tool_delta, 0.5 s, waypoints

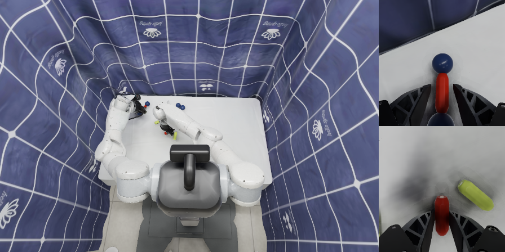R -145 1212 597, 0 100 -1, 50 0 -86, 18. L -314 1200 772, 29 83 48, 85 0 -52, 32. Camera 1230, 0 88 47, 100 0 0

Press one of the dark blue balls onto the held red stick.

R556516440530493469487 L521514464499499500502
